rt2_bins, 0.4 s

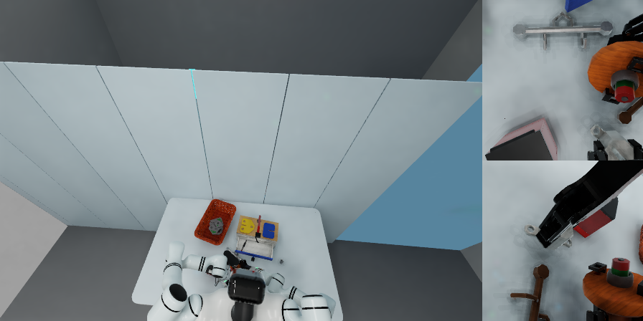R 249 21 56, 36 57 -74, 84 14 52, 30. L 165 96 51, 1 -4 -100, -57 -82 2, 35. Camera -67 14 1340, 68 2 -73, 5 -100 2

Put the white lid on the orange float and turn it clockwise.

0 128 128 128 128 128 128 253 134 132 142 85 96 131 255
